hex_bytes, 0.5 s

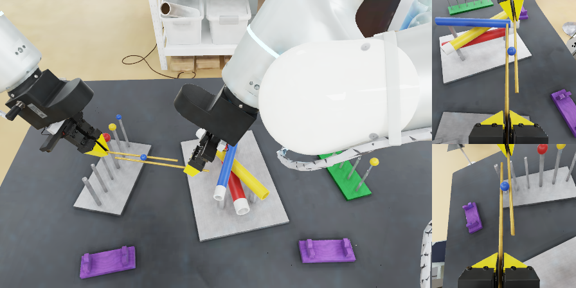R -47 442 327, -52 84 -17, 17 29 94, 3. L -225 441 371, 48 87 -8, -17 1 -99, 4. Camera 592, -1 75 66, 100 1 0

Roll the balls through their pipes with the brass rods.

6FD7BC790800800800FFF8F884888E800800800FFF
